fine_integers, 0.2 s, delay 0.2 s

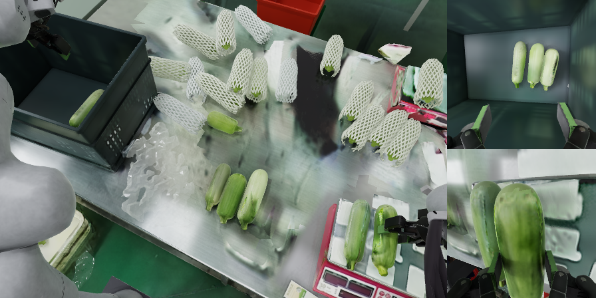R 525 -372 182, -4 35 -93, 4 -93 -36, 61. L 533 715 444, 25 22 -94, 10 -97 -20, 88. Camera 160 -5 1032, 43 20 -88, 42 -91 0
52504,-37153,18166,-27769,-701,383,6068,53296,71475,44422,-28956,-1096,-3922,8760

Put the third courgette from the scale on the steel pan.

52681,-36933,14870,-27773,-703,202,2059,53296,71472,44424,-28957,-1098,-3925,8760
